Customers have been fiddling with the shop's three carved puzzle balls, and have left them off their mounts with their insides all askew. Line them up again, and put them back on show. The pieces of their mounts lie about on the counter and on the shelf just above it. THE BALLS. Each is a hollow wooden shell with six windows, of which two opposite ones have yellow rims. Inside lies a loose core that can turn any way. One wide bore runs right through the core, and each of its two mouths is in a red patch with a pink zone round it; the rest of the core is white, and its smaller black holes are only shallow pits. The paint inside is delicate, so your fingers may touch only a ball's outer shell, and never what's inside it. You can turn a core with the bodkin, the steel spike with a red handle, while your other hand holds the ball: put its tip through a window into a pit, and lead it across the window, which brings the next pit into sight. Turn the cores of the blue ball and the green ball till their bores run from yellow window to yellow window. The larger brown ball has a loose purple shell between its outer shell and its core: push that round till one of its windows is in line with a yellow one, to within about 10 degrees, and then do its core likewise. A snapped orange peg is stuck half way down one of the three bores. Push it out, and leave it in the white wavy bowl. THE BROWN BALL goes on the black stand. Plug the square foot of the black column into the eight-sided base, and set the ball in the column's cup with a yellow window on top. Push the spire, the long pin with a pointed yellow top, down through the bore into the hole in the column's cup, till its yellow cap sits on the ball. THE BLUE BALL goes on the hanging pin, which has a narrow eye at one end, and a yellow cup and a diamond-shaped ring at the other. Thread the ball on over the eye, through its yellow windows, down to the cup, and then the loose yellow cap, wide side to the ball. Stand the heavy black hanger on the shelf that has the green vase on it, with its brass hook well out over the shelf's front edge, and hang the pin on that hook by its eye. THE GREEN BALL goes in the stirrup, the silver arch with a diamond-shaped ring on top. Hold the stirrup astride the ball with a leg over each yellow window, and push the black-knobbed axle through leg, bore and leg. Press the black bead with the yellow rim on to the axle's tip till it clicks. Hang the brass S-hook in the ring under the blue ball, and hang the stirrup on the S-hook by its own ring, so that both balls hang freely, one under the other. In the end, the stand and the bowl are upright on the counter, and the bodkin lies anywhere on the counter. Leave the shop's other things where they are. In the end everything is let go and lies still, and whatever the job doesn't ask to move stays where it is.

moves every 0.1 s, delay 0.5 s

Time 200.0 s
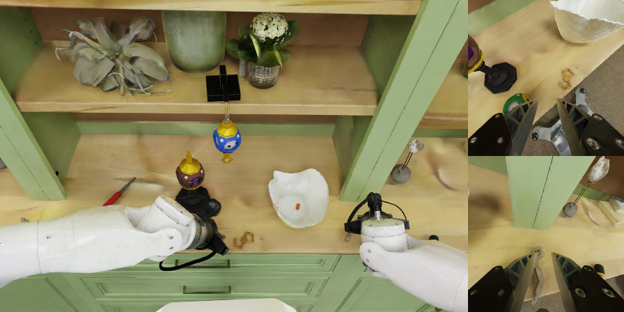C550 R601713376530573561594467494029e621623273 L492709362526585546581507442031e403625299

R499493504491485496500 L472496498502488500500
R498495502491485496500 L473498497501488500500
R499496501491485495500 L472501497501488499500
R498496501491484496500 L472503498502488499500
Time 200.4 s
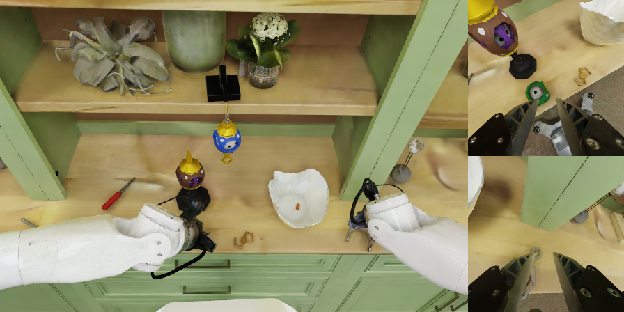C550 R601711378524581553590460520034e620621275 L481706361516584552590509458033e398624295

R498496499491484496500 L471507499502488499500
R499496498491484496500 L472508498501488498500
R498496499492484496500 L471509498501488498500
R499496499492484496500 L472509500502489498500
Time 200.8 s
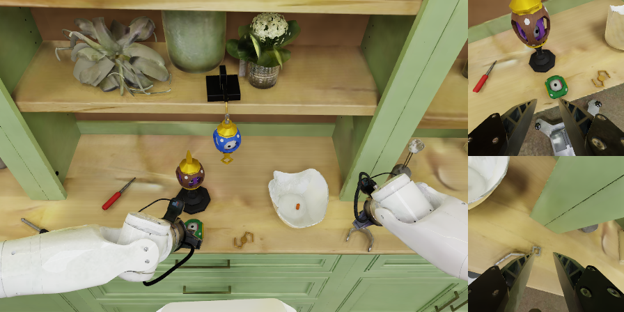C550 R601709378519587547579459546034e619618277 L470705361507582556596510475036e394624290

R498497498492483496500 L472510499501489498500e492509485
R499497499493483496500 L472510499501489498500e493508485
R499497499493483497500 L472507501502488498500
R499498499493482497500 L471507501502489499500
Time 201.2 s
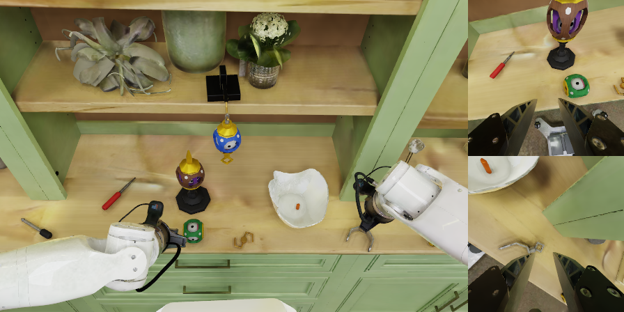C550 R600708377514591539562462568034e618615280 L459707361498580560599508492036e391626284

R500498499493482496500 L471507501502489499500
R500498498493483496500 L470507501502488498500
R500498499493483497500 L471506500501488499500
R500499500494482498500 L471506500501488500500
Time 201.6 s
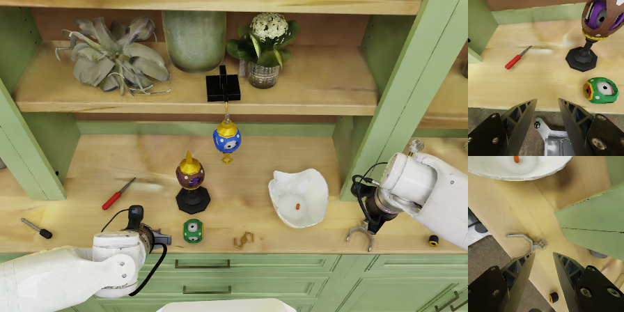C550 R599708376510595531540468586034e616610283 L448710361491579561600504508036e388628279

R500500500494482498500 L471506500502488499500
R500500499494482497500 L470505500502487499500
R500500500495482497500 L470505500501487500500
R500501500495482498500 L472504500501487501500
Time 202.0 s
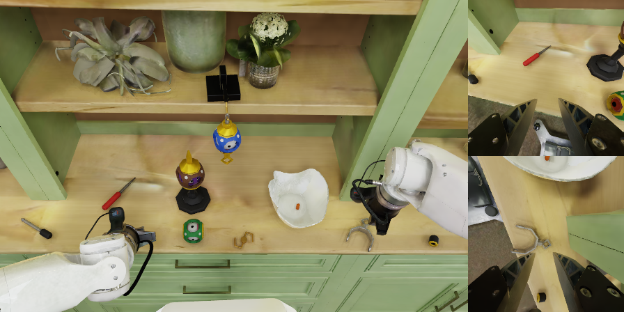C550 R599708375507597523515476596034e614607287 L437712362483577562597502525036e387628275

R500501501495482498500e495504508 L472502501501487501500
R500502501494481498500e495505509 L473502501501487500500
R498504502495481500500 L472501501501486501500
R499504502496482499500 L473501500501486501500
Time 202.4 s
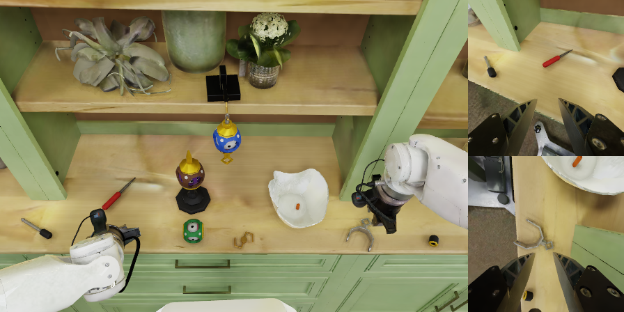C550 R599708374505598517487484598034e611606290 L425714362473575560591500542036e386629273

R500504502496482499500 L474500501501487501500
R499504502496481499500 L473500501501486502500
R501505502496481499500 L473500501501486502500
R500505502496481500500 L474501501501487501500
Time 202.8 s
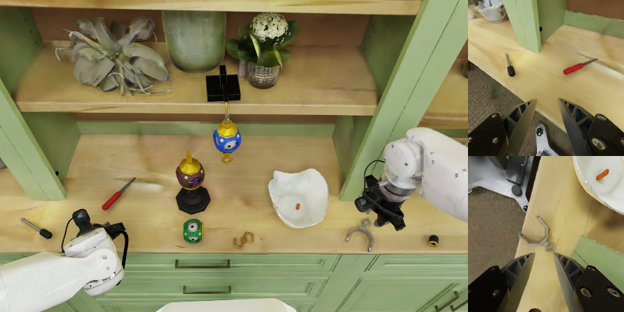C550 R599709374504599511460492591034e609606293 L413714362460573555581500559036e386629274

R500504501498490500500 L484500500501492500500
R500503501499491500500 L487501501500493501500
R499503501498488501500 L485502500500492501500
R499503501498489501500 L485501501501492501500
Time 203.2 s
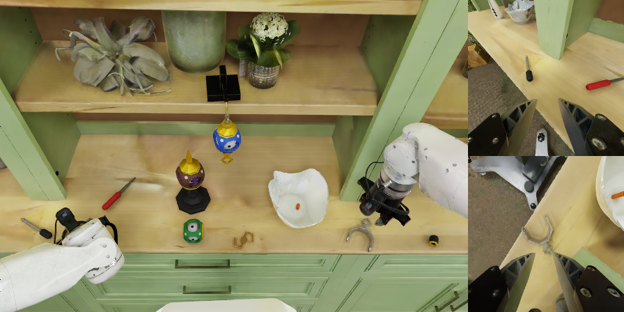C550 R599710375503600506436497577034e606607297 L402714363448571547568501574036e387630276

R500502501499494500500 L491501500500495500500
R499502501499494500500 L493502501500497500500
R498502501499493500500 L492503501500497500500
R498502501499494500500 L493503501
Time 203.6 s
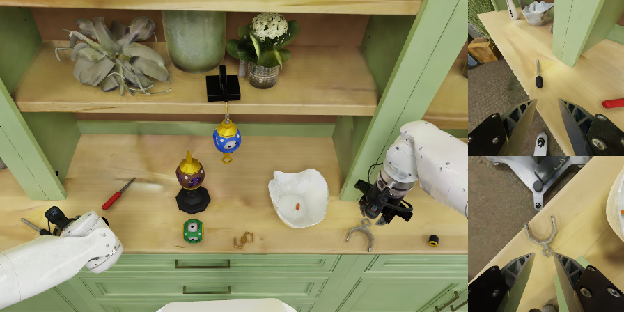C550 R599712376501600504424499565034e605608299 L395714363442570541558500581036e388631278

R498501501499495501500 L495503501500498500500
R498501501499495501500 L494503500500497500500e502495505
R499501501499495500500 L494503500e502494505
R498501501499495500500 L493501501500498500500
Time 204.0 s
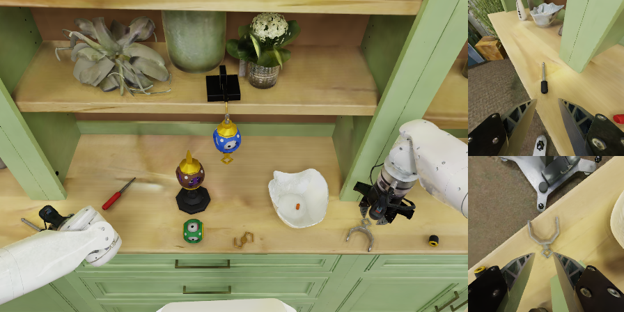C550 R600713376501600502418500557034e604608300 L391715363439569538553500585036e389631280

R498500501500497501500 L496501500
R498500501
hold
hold
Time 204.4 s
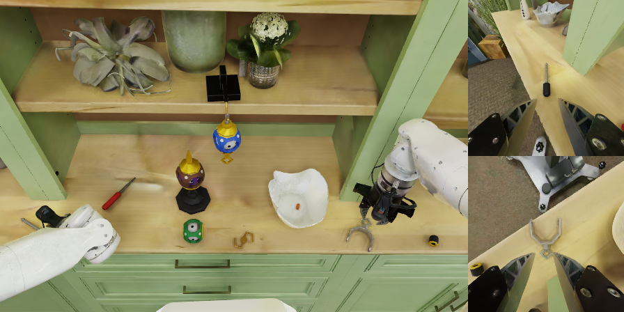C550 R600713376500600501414500551034e603609301 L388716364438569536551500586036e389630281

hold
hold
hold
hold
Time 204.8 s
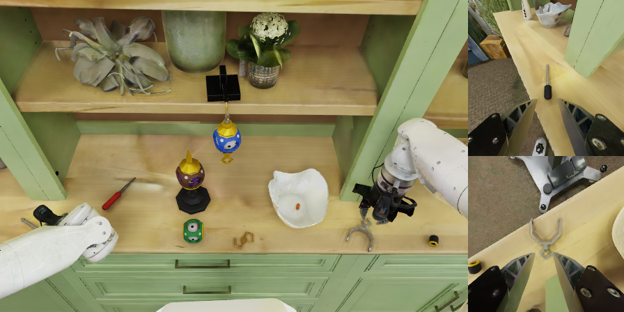C550 R599713376500600501413499549034e602610301 L387716364437569535549500587036e390630281

R499510500 L495508504
R499519499 L490515507
R500516498 L491513503
R500513499 L492511502
R500513501 L492511504
R500514499 L491511503
R500509500 L494508501
R500507500 L496507501
R500506501 L496506501
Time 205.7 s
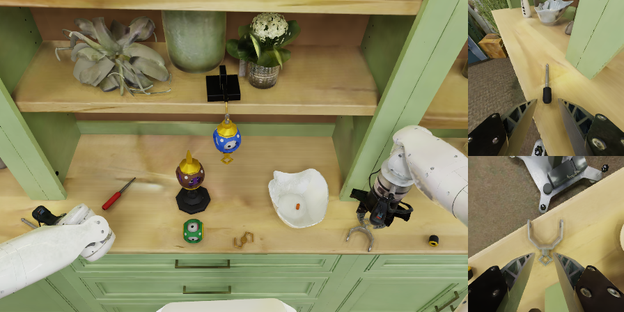C550 R599719376499600501413499549034e602612302 L384721367437569536549499587036e390631282

R500506500 L496506501
R500506501 L495506501e502497504
R500506501 L496506501e502497504
R500506500 L495504502
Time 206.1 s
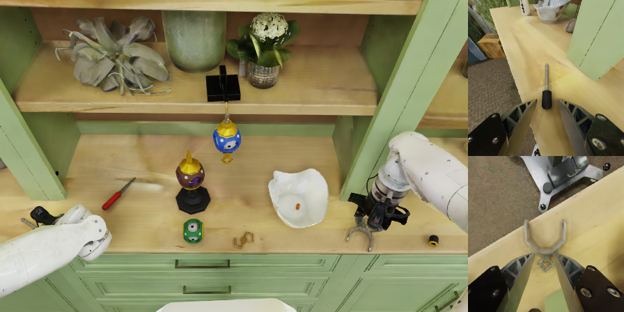C550 R599723376499600501413499548034e601614303 L381724368437569536549499587036e391632283

R500504500 L497502501
R500501500500500499473 L499502499500500500472
R500500501500500499473 L500502499499500500472
R499500501500500500485 L499501498499500500484
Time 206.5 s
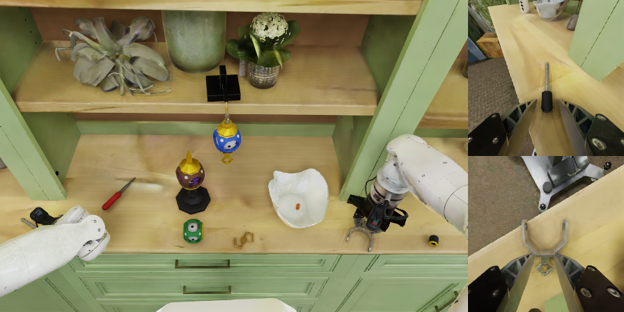C550 R599726376499600500413499549034e601615304 L380726369437569535549500587036e391632284

R499500500500500500493 L500501498499500500491
R500500500500500500493 L500501498500500500491
R499500500500500500493 L500501499500500500491
hold
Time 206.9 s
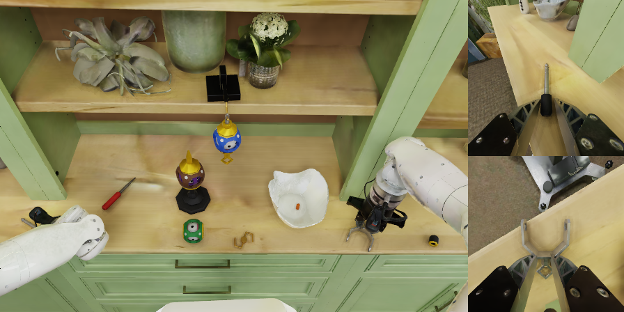C550 R599727376500600500413500549014e600616304 L379726369437569536549500587018e392632284

hold
hold
hold
R500488500 L504487499499501500490
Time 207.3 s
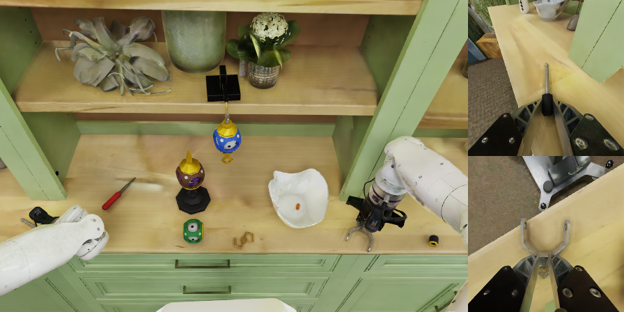C550 R599727376500600501413500549014e601615304 L379726369437569536549500587018e391632284

R500477500 L509474499499502500490
R490476494501506502490 L520470505500509498490
R480483486501512504490 L528474507499515496490
R474490478500515505490 L530481505498517496490
R472494476501517505490 L530484506498518496490
R472496474501516505490 L529487505498518496490
R471496473500516505490 L526487505498518497490
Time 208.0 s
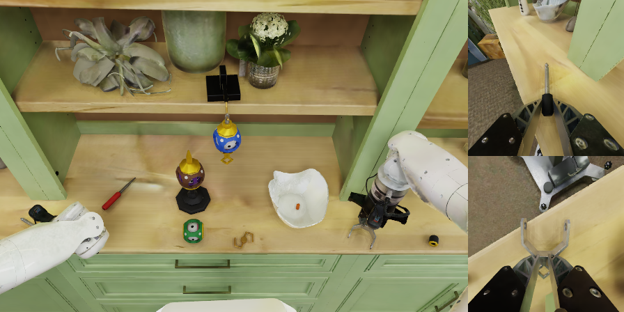C550 R598720375500600501415499553014e603612301 L383720368440571537555502584018e390629281

R481497483500509503490 L515490505499511498490
R480498483501509503490 L514491505500511499490
R476498479501515504490 L521492505498516499490
R481499484500509503490 L514493504499510499490
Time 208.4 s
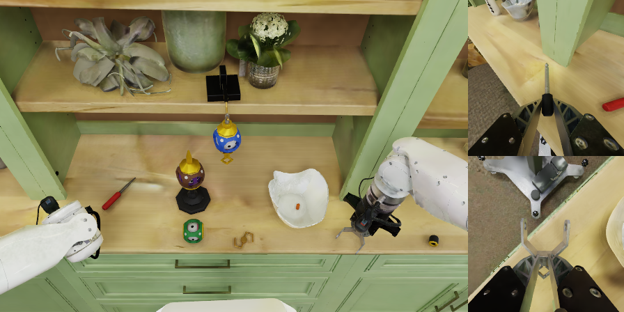C550 R588717366494600503431493572014e609609294 L396715369456577547575502566018e387626276

R481499488500509503490 L511492505500510499490
R475499486500516503490e507508489 L517493505499517499490
R468500483500517504490e507509490 L518492506499519500490
R465501484500517505490 L517493506499518501490
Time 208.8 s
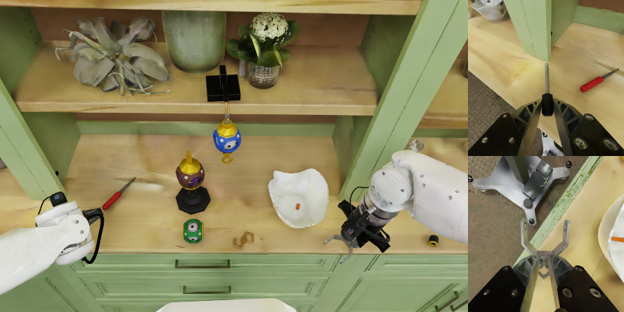C550 R580717358490599505447490584014e613609288 L404713370469580552588503548018e385624272

R467502486500517504490 L516493506499518500490
R467502488500517504490 L515494506499519500490
R467502489500516504490 L511494507499518501490
R467502489500516503490 L512495506500518501490
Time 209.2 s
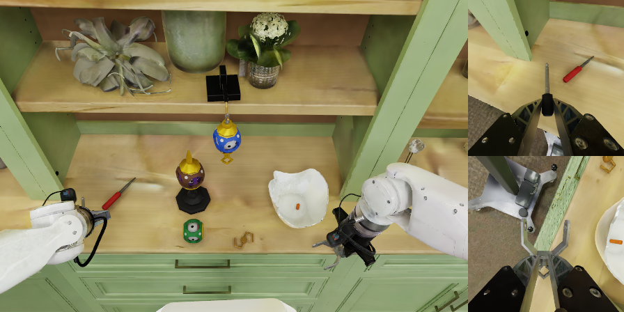C550 R571716352487599508466488593014e616611284 L411712371481582555596503528018e384623269

R466502490500517503490 L512495507501518501490
R465503490499517503490 L511496505500519502490
R465503491499516503490 L510496505501519502490
R465503493500516503490 L511496506502519501490
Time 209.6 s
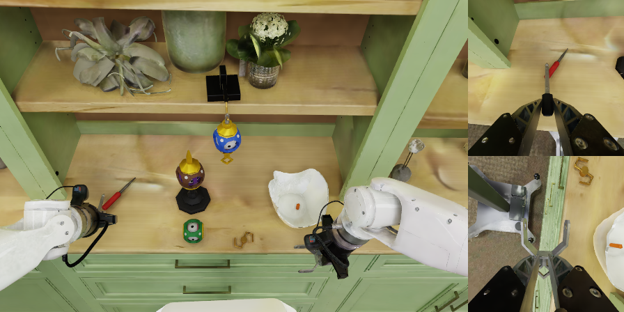C550 R559717348484598512494487599014e616613284 L418711373497583555600504500018e383623267

R465503494500517503490 L510499504502519501490
R464503494499517504490 L510499503503518501490e500504500
R465504498500516503490 L510499502504518501490e500504500
R468504502500516502490 L510499502504519500490
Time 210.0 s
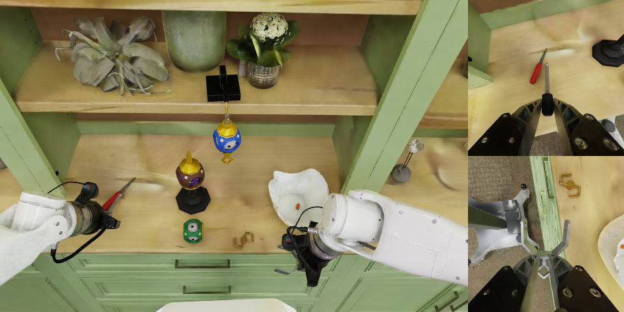C550 R546718344484598515521488597014e614616288 L424710374511584554596506471018e383622267

R466503501500517502490 L508501501504519500490
R466501503501518502490e475497527 L508501501505518500490
R467498503500518502490e472490528 L509502499505518499490
R471494504500517501490 L509502499505519499490
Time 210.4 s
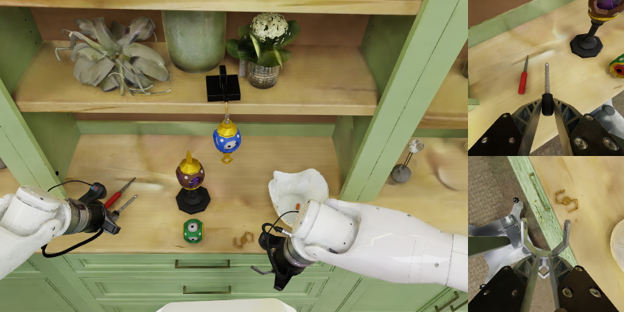C550 R532719343484597519547490588014e609621295 L429711374525582551583508446018e384623267

R469494505501518501490 L507504498505518498490
R467494505501518501490 L507504497506518498490
R466494506501518502490 L506506496505518498490
R466495508500518502490 L507506496505518497490
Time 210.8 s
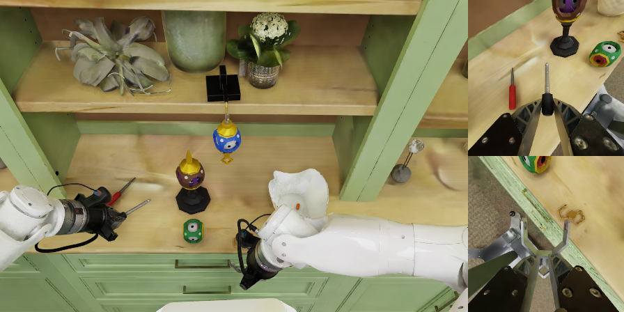C550 R518720341486597521569494572014e599622305 L434712374540578547565512425018e384623269

R466497509500518501490 L507506497505518496490
R465497511500518501490 L507507496505518497490
R478499507500511501490 L503505499503510499490e505509509
R483500508500509501490 L504504499502508498490e505510509
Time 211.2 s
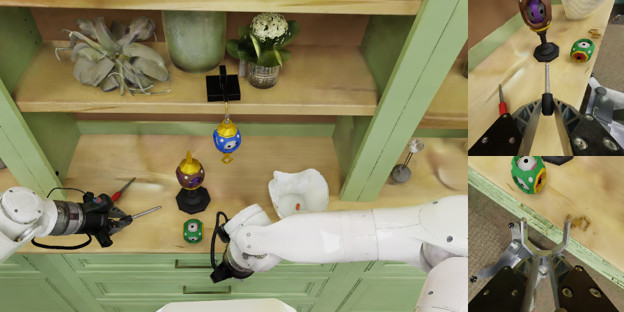C550 R505717342490596525586495551014e585622314 L438713372555573540543516411018e385624272

R483502508500512501490 L506501500504511497490
R479501508500511501490 L505503500503510498490
R487501506500507501490e482494504 L504502501502506498490
R490501507500506501490e486492503 L504502501502505498490
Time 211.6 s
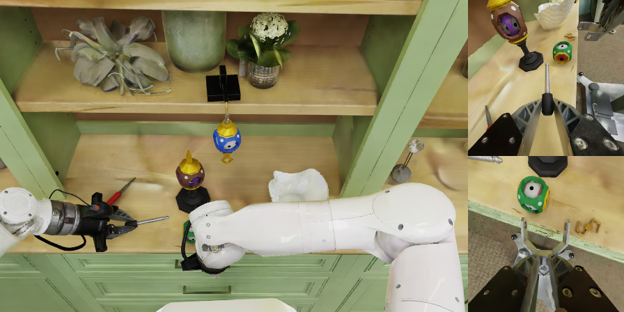C550 R492716344495596526595497531014e572624320 L440716370566568531523520405018e388627278

R494501510501505500490 L505503501502505499490
R493502508501505500490 L505503502501504499490
R495502506500505500490 L505502501501504499490
R495502504499504500490 L504502501501503499490
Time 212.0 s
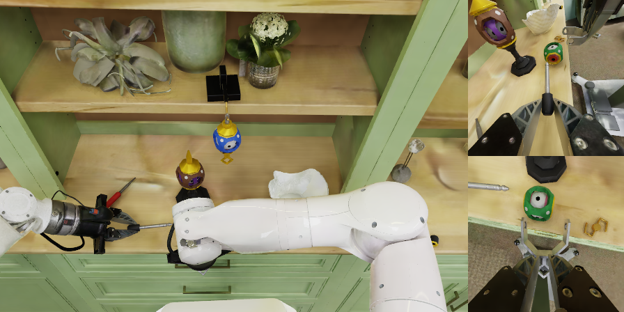C550 R485717345496597525598499518014e564625321 L442717369572565524511523403018e390630282

R495501506500504500490 L504502502502503499490
R494501505500504500490 L504502502502503499490
R494502504500503501490 L503501501501503499490
R497501504 L502499501
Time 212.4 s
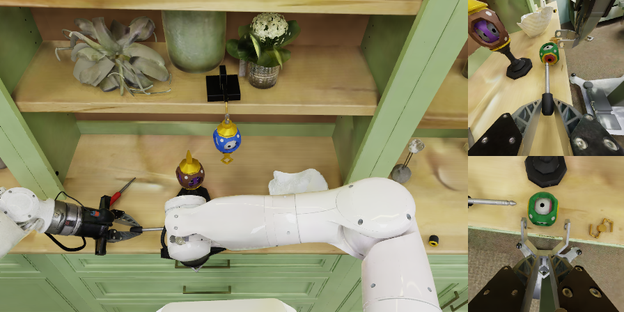C550 R483718348498597526599499512014e560624322 L444719368575564520506524403018e392632285

R499500503e498496500 L502498503
R500500503e498496500 L502497502
R501499503 L502497502
R501500503 L501498502
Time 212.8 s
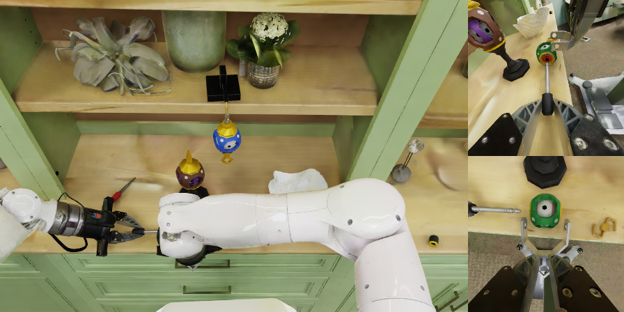C550 R480718349499597526600499508014e557624322 L445721368576562518502525403018e394633287

R501500503 L500498502
hold
hold
hold
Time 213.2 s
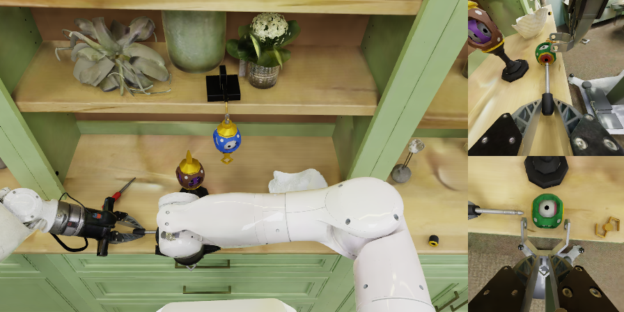C550 R480718349498597526600499508014e557624322 L445721368576562518502525403018e394634287

hold
R500504504 L500501500
R501508508
R501510508 L501502500
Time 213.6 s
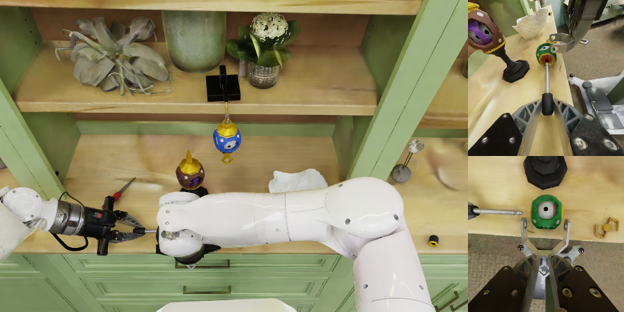C550 R480718350499597526600499507014e556624322 L445721368576562518501526403018e394634288

R501510507 L501503499500499501490
R500507503 L500502499
R500506502 L499502498
R499506503 L499502499
R500507504 L499503499
R501507503 L499503499
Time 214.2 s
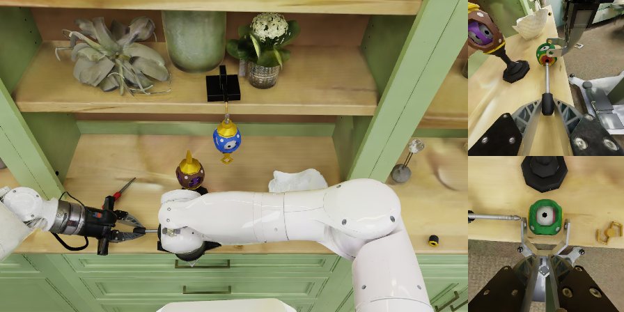C550 R480721353498596526600500507014e556625322 L446721369576562519502526404018e394634288

R500506503 L499503499
R500506503 L500504498499500501490
R500505502 L500504498
R500504500 L500502499
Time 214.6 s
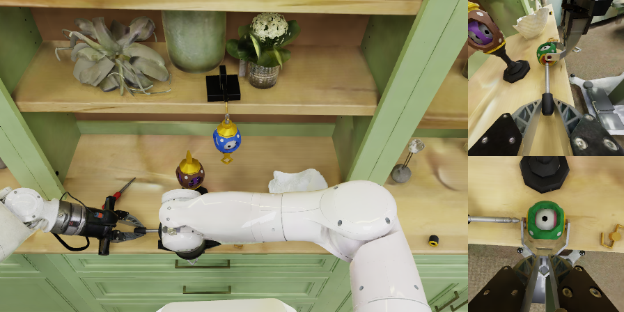C550 R480723355499596526600500507014e555626322 L446721369576562519502526404018e394633287

R500502499
hold
hold
hold
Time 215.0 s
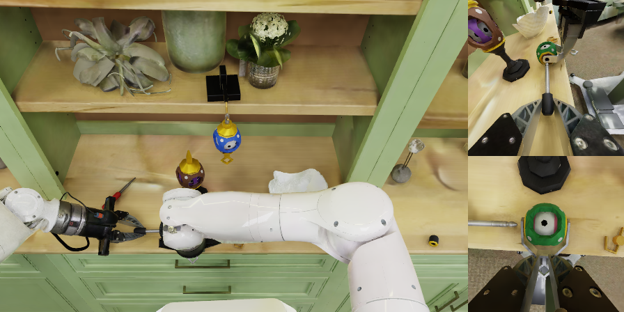C550 R480725357499596526600500507014e554627322 L445722369575563519502526403018e394633287

L501501500
R500501500 L503501500
L504500500
L505500499
L505500500
L505499501
L506499501
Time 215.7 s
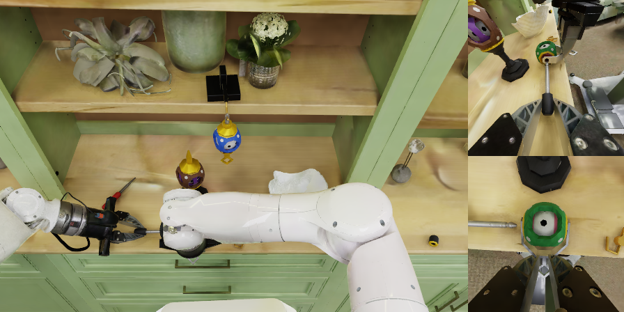C550 R480726356499597526600499507014e554627322 L446722369575563518502526403018e394634287

L508499501
L508499500
L507499500
L507499500
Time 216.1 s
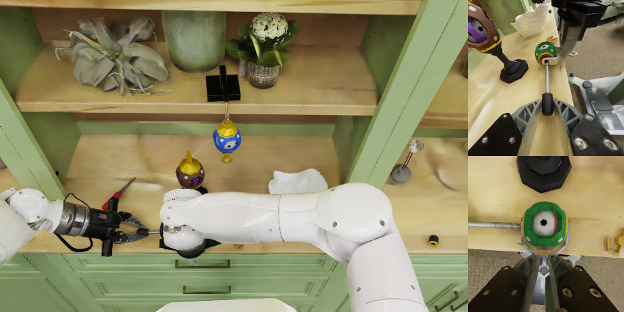C550 R480726357499597526600499507014e554627322 L447722369575563518502525403018e394634288

L506499500
L507499500
L508499501
L507499500
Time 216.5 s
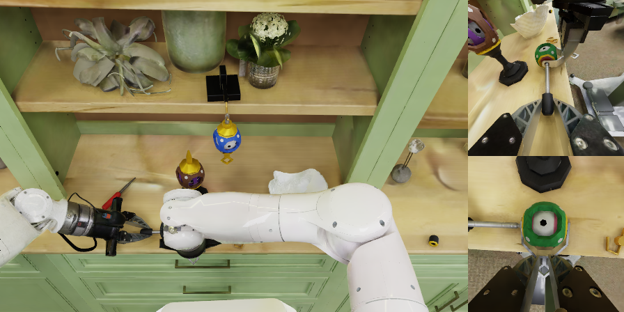C550 R480726357499597526600499507014e554627322 L450722369575563518502526403018e394633288

L507499500
L507499500
L507499500
L508499500
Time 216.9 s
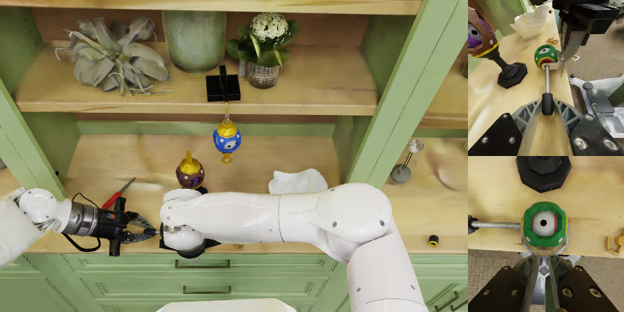C550 R480726357499597526600499507014e554627322 L452722369575563518502525403018e394633288

L508499500
L507499500
L507499500
L508500500
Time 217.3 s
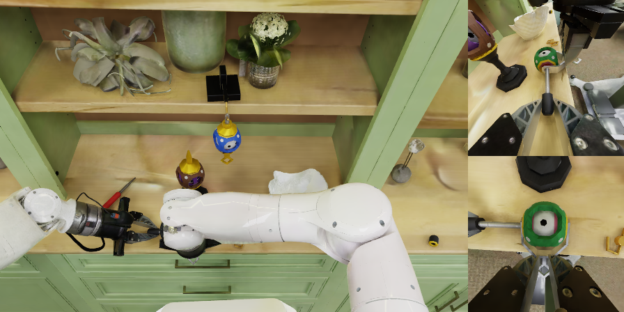C550 R480726357499597526600499507014e554627322 L455722369575563518502525403018e394633288

L508499500
L507500500
L507500500
L507500500
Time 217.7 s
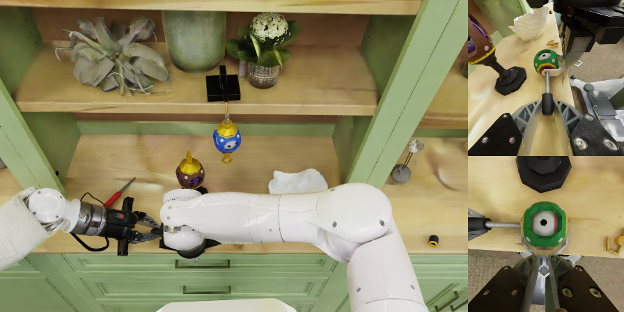C550 R480726357499597526600499507014e554627322 L457722369575563518502525403018e395633288

L507499500
L507499500
L507500500
L507500500
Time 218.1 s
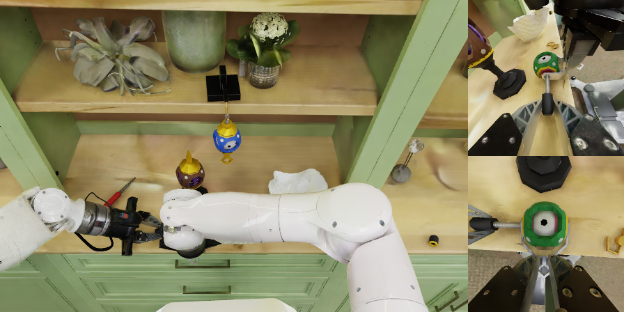C550 R480726357499597526600499507014e554627322 L460722369575563518502526403018e395633289

L508500500
L507499500
L507499500
L507499500
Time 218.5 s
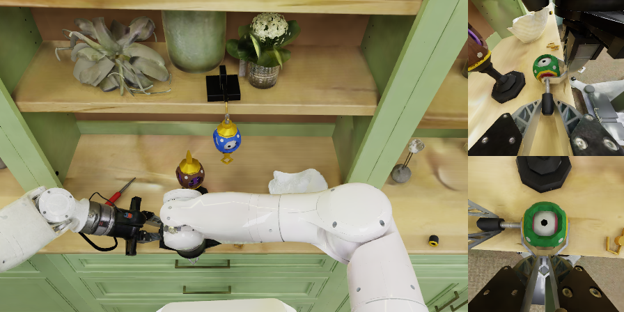C550 R480726357499597526600499507014e554627322 L462722369575563518502526403018e395633289

L507499500
L508499499
L508500499
L507500500
